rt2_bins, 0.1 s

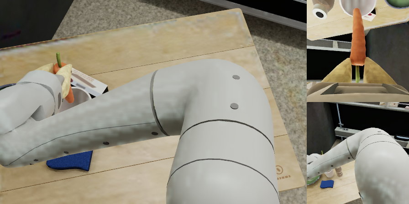R 578 267 289, 79 -1 -61, 2 100 1, 31. Camera 155 23 1071, 42 4 -91, 9 -100 0

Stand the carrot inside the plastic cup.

0 128 128 126 128 128 128 255
